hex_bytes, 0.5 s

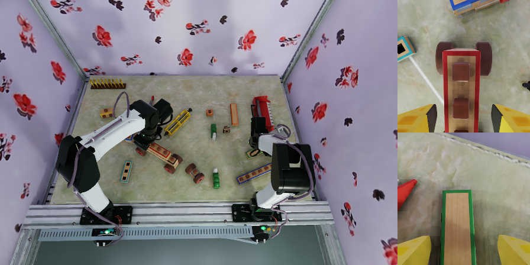R 366 882 430, 64 70 30, 43 -1 -90, 58. L -197 791 394, -23 97 11, 51 2 86, 48. Camera 912, 2 88 48, 100 -2 0

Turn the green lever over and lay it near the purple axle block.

8007FF8A980080080061E8008008008008008007BE
